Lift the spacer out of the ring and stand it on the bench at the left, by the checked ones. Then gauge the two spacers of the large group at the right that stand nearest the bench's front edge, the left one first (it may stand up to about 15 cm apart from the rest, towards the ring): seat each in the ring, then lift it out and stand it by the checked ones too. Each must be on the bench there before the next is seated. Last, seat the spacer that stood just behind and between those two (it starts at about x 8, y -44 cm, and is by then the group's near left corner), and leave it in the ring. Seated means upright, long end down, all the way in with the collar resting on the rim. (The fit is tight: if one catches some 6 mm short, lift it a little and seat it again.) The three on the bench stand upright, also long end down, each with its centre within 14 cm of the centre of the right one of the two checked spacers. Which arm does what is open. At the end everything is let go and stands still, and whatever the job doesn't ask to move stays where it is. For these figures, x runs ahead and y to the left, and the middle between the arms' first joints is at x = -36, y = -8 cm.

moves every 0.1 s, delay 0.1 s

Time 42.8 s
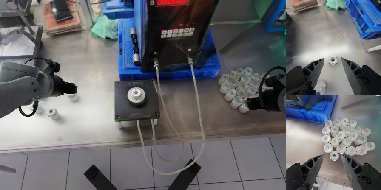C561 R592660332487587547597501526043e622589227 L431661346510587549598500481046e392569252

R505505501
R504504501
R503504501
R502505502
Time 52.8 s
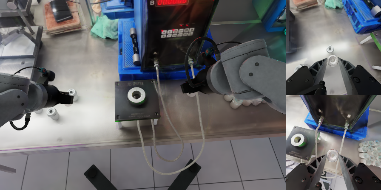C561 R535635331486590542594500533030e611579261 L431655333510587548598499480030e386570240

R465501505499497499490e478485528
R465501505499497499490e477485527
R465499505499497499490
R465500504499497499490
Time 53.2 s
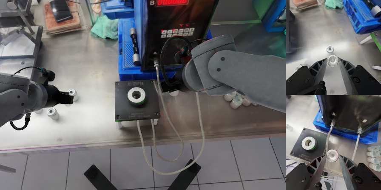C561 R519635332485591539593500537030e601574273 L431655333510587548598499480030e386570240

R465500505499497499490
R465500504499497499490
R465501504499497499490
R467502504
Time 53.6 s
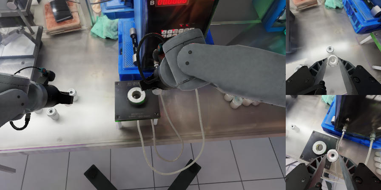C561 R506635333484591537591499541030e591571281 L431655333510587548598499480030e386570240

R472503503
R482503502
R486503502
R487504503
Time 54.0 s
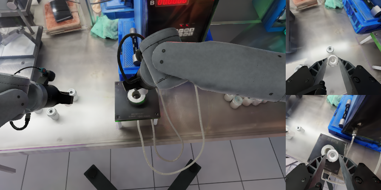C561 R497636334484591537591499541030e583571286 L431655333510587548598499480030e386570240

R489504501
R492504501
R494504502
R495504502
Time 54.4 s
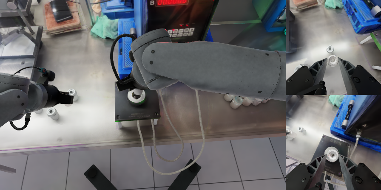C561 R493637334484591537591499542030e580571287 L431655333510587548598499480030e386570240

R497505501
R499506501
R500506501
R500507501
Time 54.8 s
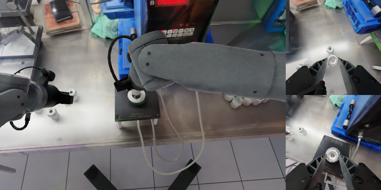C561 R493638334484591537591499542030e578571288 L431655333510587548598499480030e386570240

R500508501
R501507501
R501505501
R500503501e501506501
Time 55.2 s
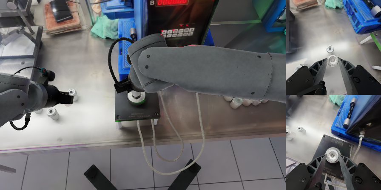C561 R492640334484591537591499542030e578572288 L431655333510587548598499480030e386570240

R501502501e501506501
hold
R501501501
R501501501
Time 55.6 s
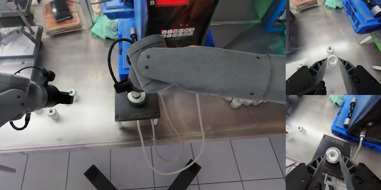C561 R492640334484591537591499542030e578573288 L431655333510587548598499480030e386570240

hold
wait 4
R501500500 L500506500
R501501499 L500512500
R501501498 L499515499
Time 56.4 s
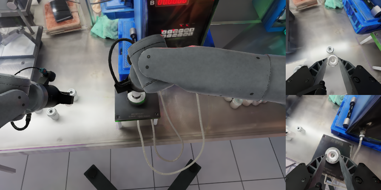C561 R493640334484591537591499541030e579574288 L432656334510587549598499480030e387570241

R500501497 L499516499
R500501497 L500513499
R500502498 L500513499
R500502498 L500513500
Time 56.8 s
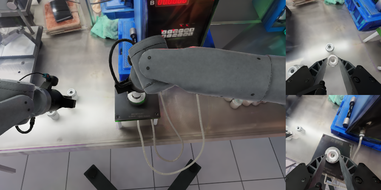C561 R493640334484591537591499541030e579574288 L432662334510587549598499480030e387571243

R500502499 L499513499
R500502499 L499510499
R500504498 L500508500
R500505498 L500507500
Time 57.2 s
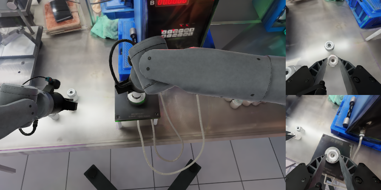C561 R493641334484591538591499541030e579574288 L431667333510587548598499481030e388572245

R500505498500499500490 L500505500500500501518
R500504499502499501490 L500502500500500501518
R500504498 L500500499500500500513
R500505497502499501490 L500499499
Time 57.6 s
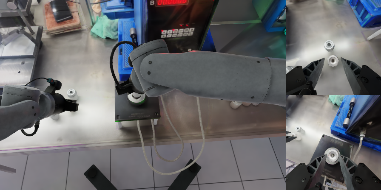C561 R493642334483590539591499541030e580575288 L431668334510587548598500481046e388572246

R500504498 L500497499
R500504497 L500495499
R500503497 L500494499
R500504497 L499494500
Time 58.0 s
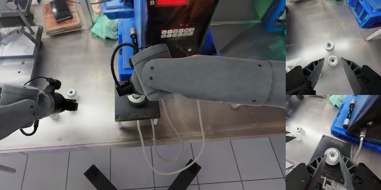C561 R493642334482589541591499542030e581576288 L432666333510587548598500481046e388572245

R500504497500500500490 L500494500
R500504497 L500494500
R500504497 L500495499
R500505497 L500495499
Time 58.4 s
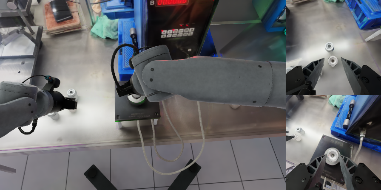C561 R493642334482589542591499541030e581576288 L431664334510587548598500480046e387571244

R500505497 L500495499
R500505497500499500490 L500494500
R501505497 L500495499
R501506497 L500495499
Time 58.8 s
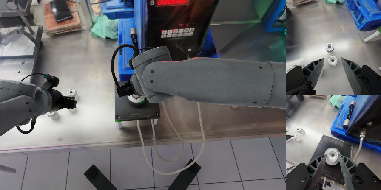C561 R493642334481588543591499542030e581576288 L431662334510587548598500481046e387571244

R501506497 L500495499
R500506497 L499496500
R500506497
R501506497
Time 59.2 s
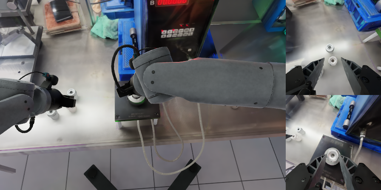C561 R493642334481588543591499542030e581576288 L431661334510587548598500481046e387571243

R501506497
R501506497
R501506497
R501506497
R500506497
R500506497
R501506497
R501506497
R501506497
R501506497
R501506497
R500502498
R499498499498500499490
R499496499497500499490
R499494500497500499490
R499490502497500499490
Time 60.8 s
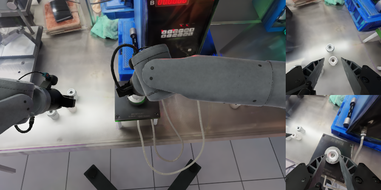C561 R493642333482590540591500542030e580575288 L431661333510587548598500481046e387571243

R498489502497500498490
R498494502
R498499501
hold
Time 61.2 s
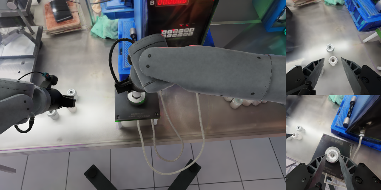C561 R493640334484592537591499541030e579574288 L431661333510587548598500481046e387571243

hold
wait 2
R499502498
R499503498
R500505498
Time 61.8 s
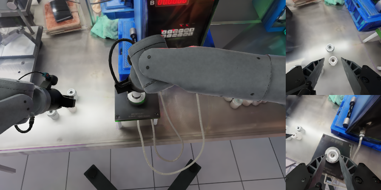C561 R493641334484592537591499541030e579574288 L431661333510587548598500481046e387571243

R500505499
R500504499501500501490
R500503500502500501490
R501503499502500501490
